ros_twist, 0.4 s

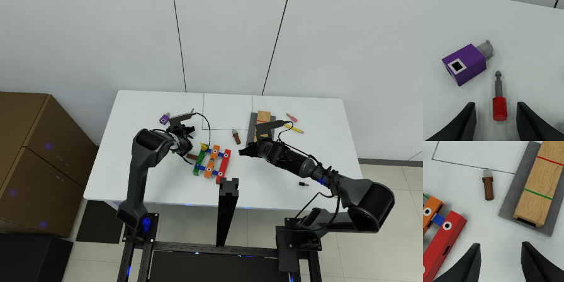R 273 -123 191, 55 14 -82, 24 -97 0, 37. L 451 231 28, 77 31 -56, 36 -93 -2, 37. Camera -179 21 1016, 49 3 -87, 4 -100 -1

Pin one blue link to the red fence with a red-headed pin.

right_twist: {linear: {x: 0.000, y: 0.000, z: 0.000}, angular: {x: 0.00, y: 0.00, z: 0.00}}
right_gripper: {position: 0.037}
left_twist: {linear: {x: 0.022, y: 0.009, z: -0.018}, angular: {x: 0.00, y: 0.00, z: 0.00}}
left_gripper: {position: 0.037}
